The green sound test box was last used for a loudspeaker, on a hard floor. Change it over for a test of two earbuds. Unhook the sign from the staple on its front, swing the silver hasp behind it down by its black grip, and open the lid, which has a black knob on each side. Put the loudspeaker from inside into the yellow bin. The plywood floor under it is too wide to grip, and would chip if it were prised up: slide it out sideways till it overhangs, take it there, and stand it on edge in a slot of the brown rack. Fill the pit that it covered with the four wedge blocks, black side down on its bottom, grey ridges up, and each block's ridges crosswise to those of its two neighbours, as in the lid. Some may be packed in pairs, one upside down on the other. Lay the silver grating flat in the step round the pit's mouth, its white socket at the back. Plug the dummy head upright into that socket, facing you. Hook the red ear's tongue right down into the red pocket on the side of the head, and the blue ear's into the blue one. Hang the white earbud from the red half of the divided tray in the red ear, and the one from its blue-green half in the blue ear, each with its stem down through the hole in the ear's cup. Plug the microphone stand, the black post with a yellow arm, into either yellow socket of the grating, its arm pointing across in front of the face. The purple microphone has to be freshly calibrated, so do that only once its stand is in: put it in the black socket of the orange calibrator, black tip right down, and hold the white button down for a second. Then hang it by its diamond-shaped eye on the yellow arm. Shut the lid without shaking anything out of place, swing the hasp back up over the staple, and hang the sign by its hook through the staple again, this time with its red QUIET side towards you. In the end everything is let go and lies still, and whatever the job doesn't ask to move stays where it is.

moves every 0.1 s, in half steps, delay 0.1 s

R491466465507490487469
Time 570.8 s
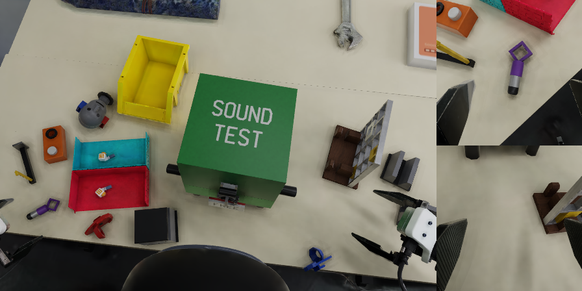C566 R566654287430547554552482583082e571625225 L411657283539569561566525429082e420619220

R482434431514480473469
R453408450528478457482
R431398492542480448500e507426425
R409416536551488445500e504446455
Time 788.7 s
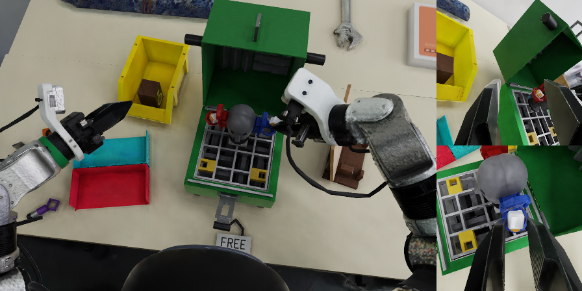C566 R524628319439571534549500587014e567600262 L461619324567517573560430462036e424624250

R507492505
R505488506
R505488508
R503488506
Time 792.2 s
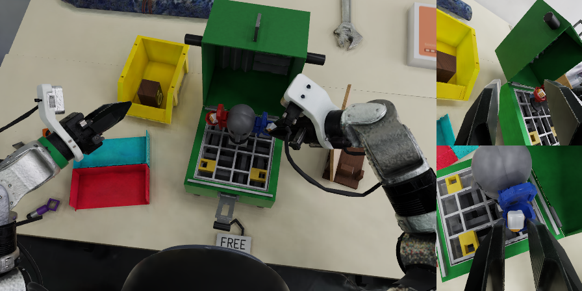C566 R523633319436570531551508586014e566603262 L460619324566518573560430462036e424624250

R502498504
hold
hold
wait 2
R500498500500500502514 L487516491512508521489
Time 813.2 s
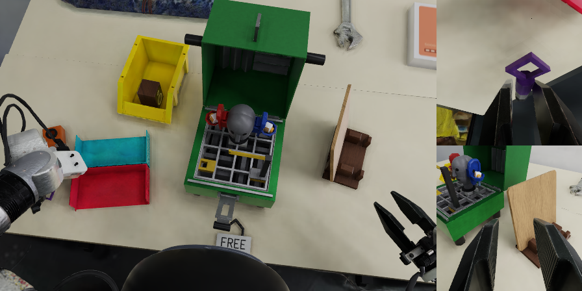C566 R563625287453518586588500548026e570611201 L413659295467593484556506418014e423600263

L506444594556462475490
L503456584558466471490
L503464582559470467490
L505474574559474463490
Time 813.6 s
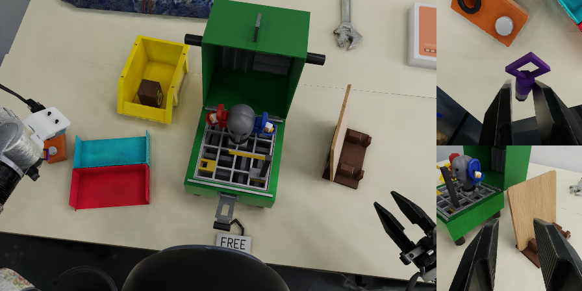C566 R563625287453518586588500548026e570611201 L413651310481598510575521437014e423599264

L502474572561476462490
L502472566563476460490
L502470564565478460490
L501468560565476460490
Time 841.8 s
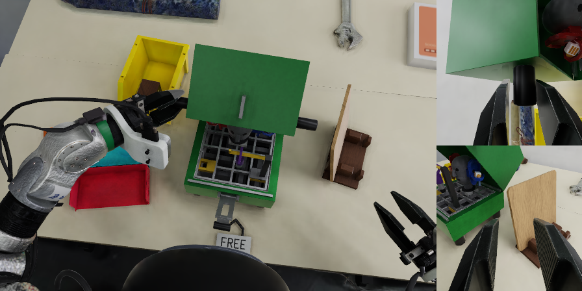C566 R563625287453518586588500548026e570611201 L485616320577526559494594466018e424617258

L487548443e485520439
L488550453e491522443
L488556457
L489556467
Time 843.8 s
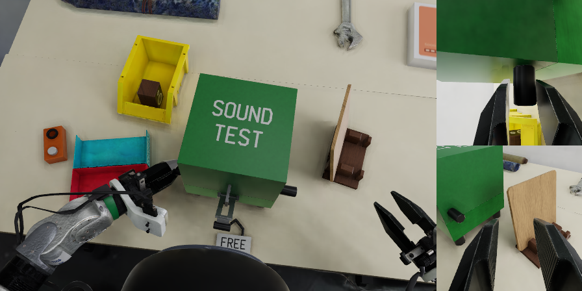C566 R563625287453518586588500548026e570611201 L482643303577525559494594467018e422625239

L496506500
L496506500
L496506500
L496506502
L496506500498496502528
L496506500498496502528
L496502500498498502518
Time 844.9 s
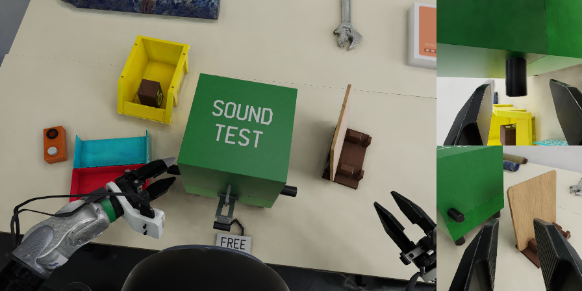C566 R563625287453518586588500548026e570611201 L478644301575529559493593464045e420622237

L481388472510526503500
L514366475513540513500
L533368469512546521500
L540408472508540523500
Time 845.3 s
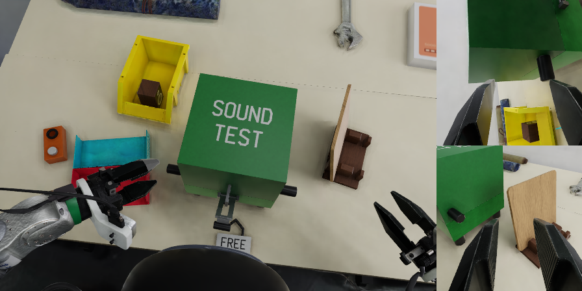C566 R563625287453518586588500548026e570611201 L474631296580532550483593469045e415609235

L536448477504532522500
L525480484500520518500
L515496489497514514500
L511498491497510510500
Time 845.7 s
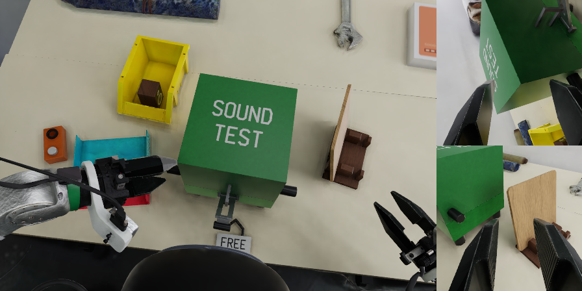C566 R563625287453518586588500548026e570611201 L481618291584543533462590480045e415595243

L511496493497510510500
L515504491496512518500
L519512488494514525500e501544538
L521528484489516529500
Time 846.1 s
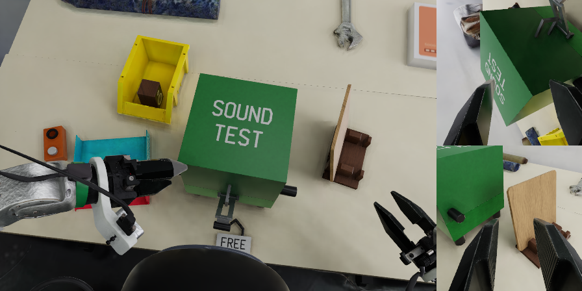C566 R563625287453518586588500548026e570611201 L484616289583550527452587487045e417589246

L513540485485512537500
L515532487489512535500
L513528489491512537500
L513526491493512537500
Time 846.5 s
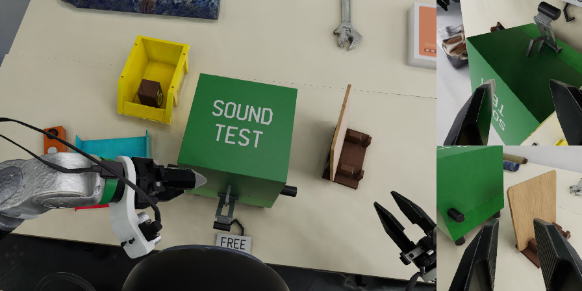C566 R563625287453518586588500548026e570611201 L490619286574566514434575493045e420599257

L513524491495510537500
L519530486496514549500
L524534482497518562500
L524538478502516572500
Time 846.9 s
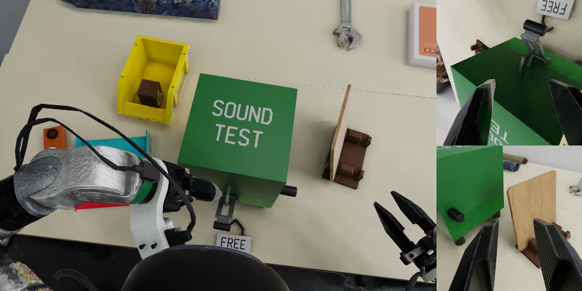C566 R563625287453518586588500548026e570611201 L495621282557582506418557503045e428600269

L516540478507512576500
L506534481508506564500e586446545
L501526488508502549500e568446524
L497522490508498541500
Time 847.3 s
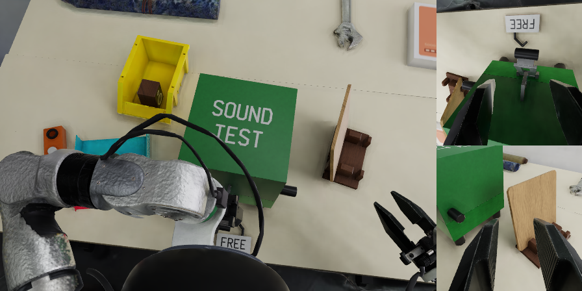C566 R563625287453518586588500548026e570611201 L499626277522597506404520517045e446594282

L505520484507502538500
L501510494506498524500
L498504504503496512500
L499500508500494504500
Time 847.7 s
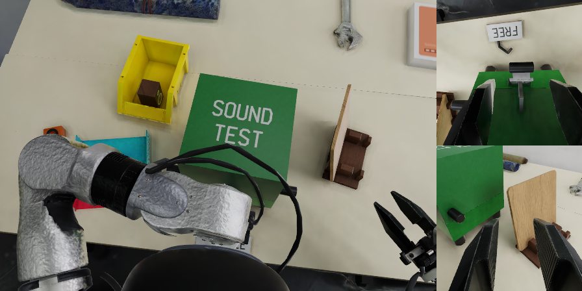C566 R563625287453518586588500548026e570611201 L500629274503599510402501521045e455587284

L503496508
L503496508
L503496508
L503496506
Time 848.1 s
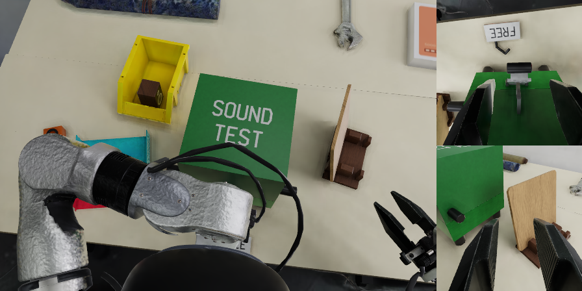C566 R563625287453518586588500548026e570611201 L499629274502599510402500519045e455587284

L502498504
hold
hold
hold
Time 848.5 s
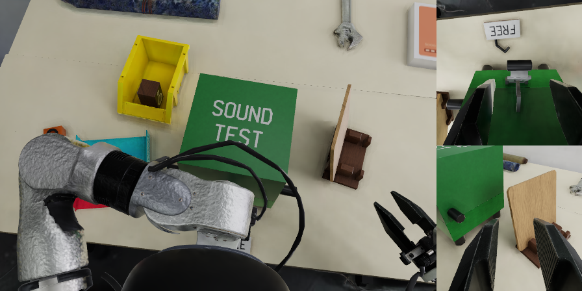C566 R563625287453518586588500548026e570611201 L500629275502599510402500518045e455587284

L500516502
L500534502
L500548502
L500550504e500500500
L502538504e500486498
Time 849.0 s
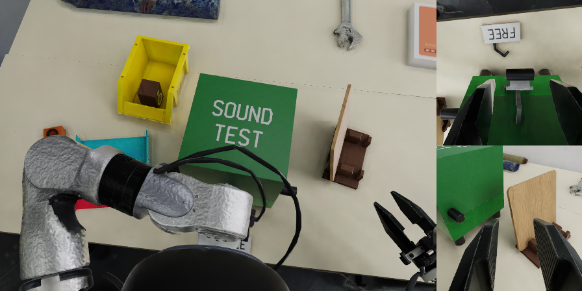C566 R563625287453518586588500548026e570611201 L500634275501600510402500518045e455589284

L498530502
L498518498
L498510498
L500504498
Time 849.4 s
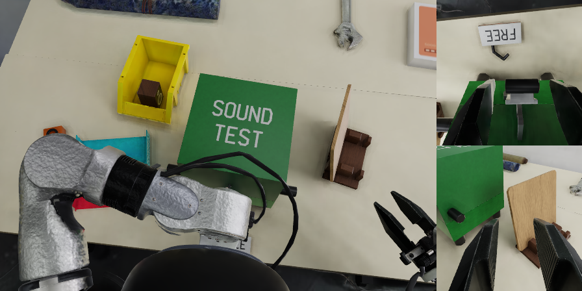C566 R563625287453518586588500548026e570611201 L500638276501599510402499518045e456588284

hold
hold
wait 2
L500500498500500500477
L500500498500500500477
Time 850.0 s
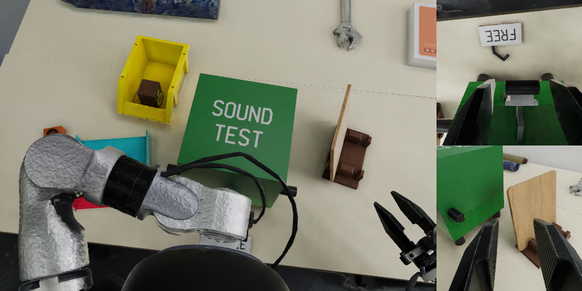C566 R563625287453518586588500548026e570611201 L500639276501599510402499518045e456588284

L500500500500500500488
L498500500500500500495
L498500500500500500495
L498500500500500500495
L498500500500500500505
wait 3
L501484516506498499500
L503470530512498499500
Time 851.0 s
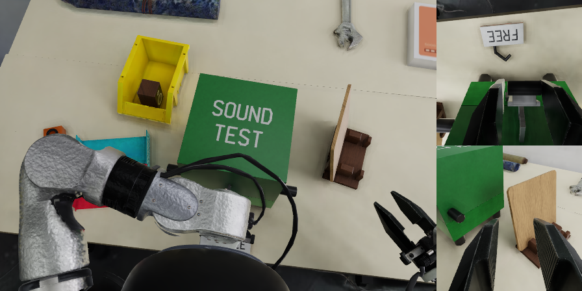C566 R563625287453518586588500548026e570611201 L500639276503599510402501518028e455588284

L506460546516498499500
L509462553518498498500e499456488
L508472549516498499500e501456488
L505484538510498499500
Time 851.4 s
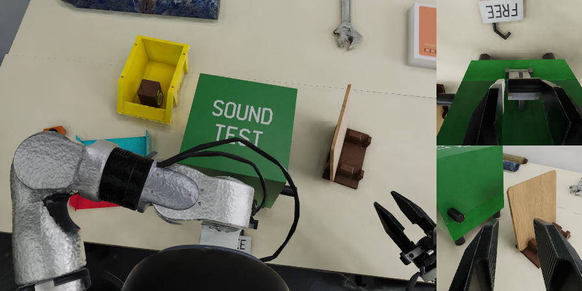C566 R563625287453518586588500548026e570611201 L501633282504598519402500518028e455584283

L502492526506498499500
L502492526508498497500
L502494520508498497500e501478492
L502494522508498499500e503476492
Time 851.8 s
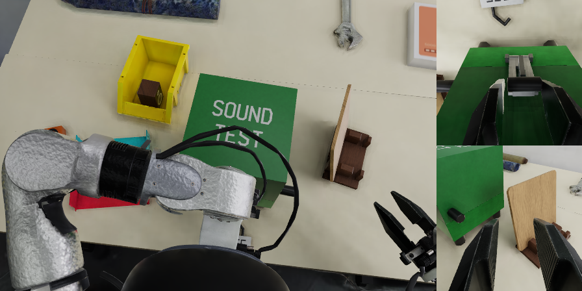C566 R563625287453518586588500548026e570611201 L502632286505597522402501519028e455580282

L502498520
L502496524506498499500
L502498520506498499500
L501498516
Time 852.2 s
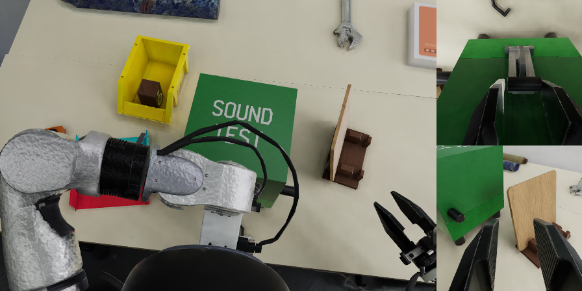C566 R563625287453518586588500548026e570611201 L502631288505597524402501519028e456578281

L501500512
L499500508
L499500508
L501500508
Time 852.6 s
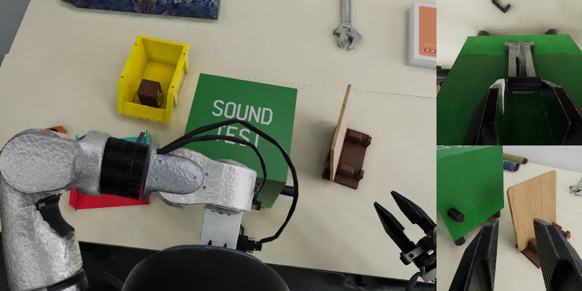C566 R563625287453518586588500548026e570611201 L503631289506597525402501519028e456578281

L499500508
L499500508
L501500508
R467490491509478489540 L501500508502498500514
R434482480518454476540 L499500508502498500512
R411478472523440468539 L503498506502498500507
R407478468523436466520 L504498504
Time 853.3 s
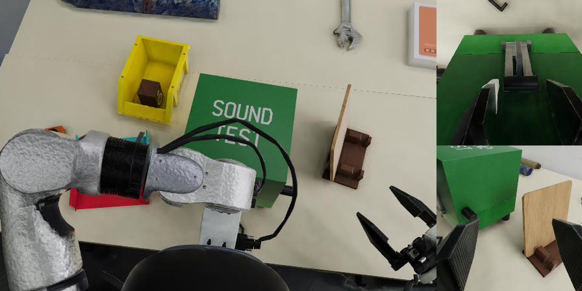C566 R556623285441517579579490561066e570611202 L502631290504597526402499518039e456578281

R408482464523436466508 L504470496
R410484464525436466500 L501442488e494458478
R414492463525438466500 L482414478496504498500e475448468
R416498463523438466500 L465406471492506499500
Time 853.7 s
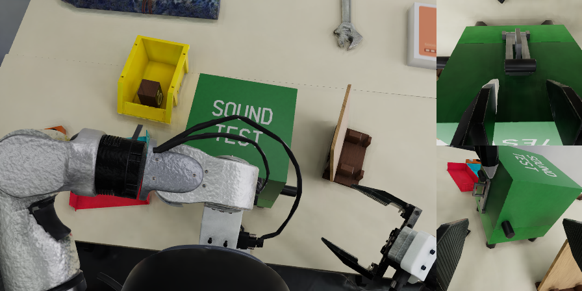C566 R540619279419522554545466582079e573610207 L502624290504596529402499518039e454574279

R423512465521438464500 L438426501494506497500
R425524466519438462500 L425448533497508494500
R431538472514440459500 L418474568503504494500
R436548476510442457500 L421490583507504493500e454516482
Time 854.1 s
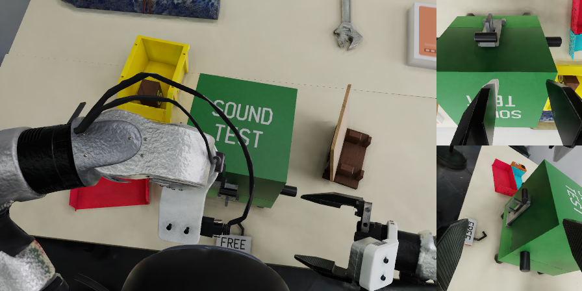C566 R526620274410536525502448585079e576608216 L490612293508596527402503518039e444571273

R452548482507454463500 L420502591512500495500e467516487
R465546485504466472500 L414512592512498499500
R473540488502474476500 L413530586508496501500
R475538490502474474500 L411538584506496503500
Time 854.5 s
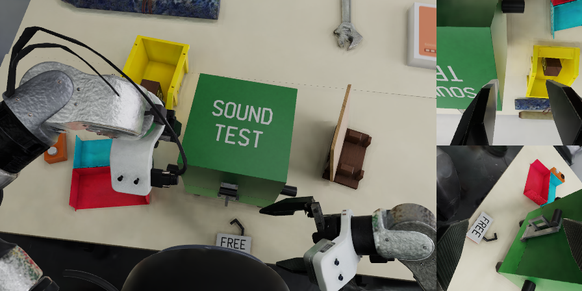C566 R517626271416554504467445576079e578605228 L475613309510594533401505517039e437575272

R477538490502474472500 L410546576505492506500
R479540492502476472500 L410548572503490508500
R481540492502476472500 L444530545503494506500
R483540491502476472500 L474508520
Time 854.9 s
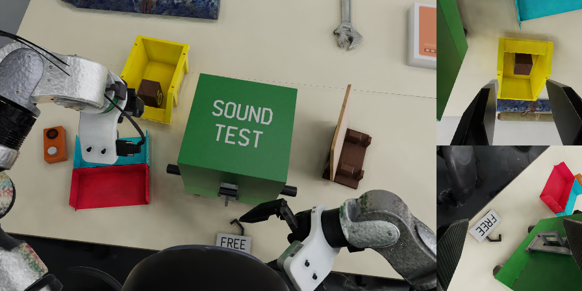C566 R512631270426567493447448567079e577607238 L459622321504594534401501511039e436581274

R477548492509468461500 L498496502
R473558494514460451500 L504496500
R476566498519458442500 L506496499
R486570499521462438500e442488595 L506498499
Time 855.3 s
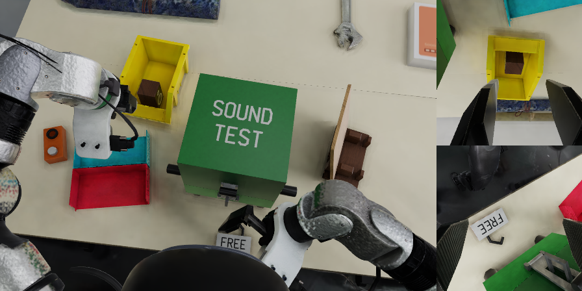C566 R507638269445582485423458549079e572610251 L457623323503594535400499510039e437582275

R495570507526466435500e439478586 L506498499
R501568512531466437500 L504498500
R508570525537470439500
R518566543543474440500
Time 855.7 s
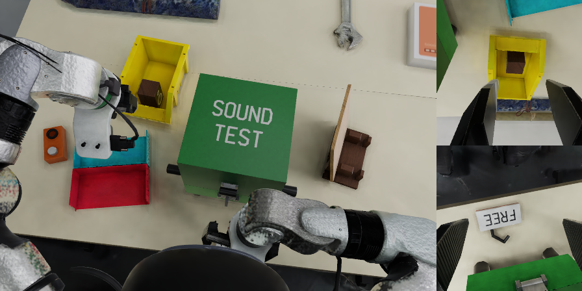C566 R504650269480598491404483522079e561608266 L457623323503594535401500510039e437582275

R517542537533486461500e457478534
R514518523516494480500e481478516
R509504509505500493500
R501500506
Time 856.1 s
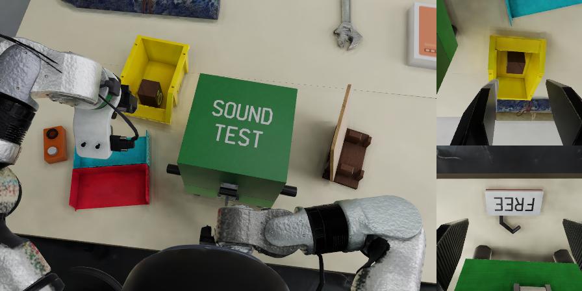C566 R506656274501600505401501512079e553607271 L457623323504594535401500511039e437582275

R501498508
R501498508
R501498506
hold
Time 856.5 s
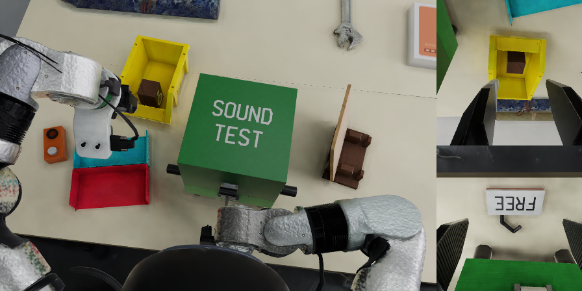C566 R506657274502600505401501512079e553606271 L458622323504594535401500511039e437582275

hold
hold
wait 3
R498524502
R498548504502498500500
